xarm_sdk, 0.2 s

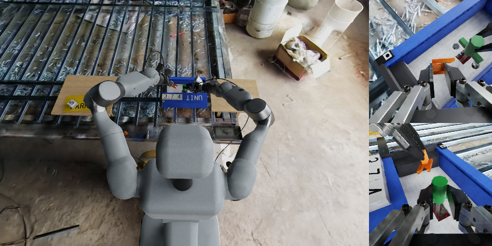R 727 -7 149, 40 82 -41, 90 -44 0, 22. L 733 80 164, 52 -35 -78, -55 -83 0, 15. Camera -197 8 1206, 51 -1 -86, 2 -100 3
right.set_servo_cartesian([727.1, -6.8, 149.3, 179.3, -65.9, 64.6])
right.set_gripper_position(190)
left.set_servo_cartesian([733.0, 79.5, 163.7, 179.9, -38.4, -33.6])
left.set_gripper_position(130)

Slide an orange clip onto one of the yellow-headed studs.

right.set_servo_cartesian([731.6, -7.5, 150.2, 179.1, -65.9, 68.5])
right.set_gripper_position(0)
left.set_servo_cartesian([733.2, 79.6, 163.9, 180.0, -38.4, -33.7])
left.set_gripper_position(0)
